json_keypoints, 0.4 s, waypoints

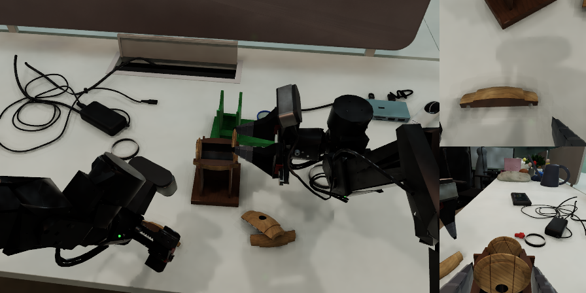R 432 -37 130, -3 100 0, 100 3 1, 46. L 284 101 52, 47 -25 -84, -46 -89 0, 87. Camera -37 -53 611, 68 7 -73, 11 -99 0
{"right": {"points": [434.7, -156.6, 129.8, 398.8, -37.5, 130.1, 464.5, -35.8, 130.5]}, "left": {"points": [227.5, 130.8, 153.6, 259.8, 53.4, 52.6, 309.2, 147.9, 52.2]}}

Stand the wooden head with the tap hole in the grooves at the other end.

{"right": {"points": [434.1, -157.2, 111.5, 401.8, -38.0, 111.8, 460.5, -36.5, 112.2]}, "left": {"points": [227.4, 130.7, 153.6, 259.5, 52.7, 52.6, 309.4, 148.3, 52.1]}}
